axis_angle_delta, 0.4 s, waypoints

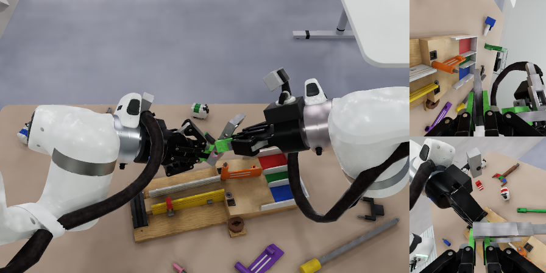R 456 1 215, 17 87 -47, 78 -41 -47, 13. L 469 26 166, 17 -87 -47, 29 -41 87, 14. Camera -13 47 836, 62 -1 -79, -2 -100 0

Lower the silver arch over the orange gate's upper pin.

right position: 0.0 -0.2 0.1; rotation: 0.01 -0.13 -0.99 0.6; gripper: 2.4
left position: -0.1 0.0 -0.1; rotation: 0.77 0.07 -0.64 0.3; gripper: 0.0
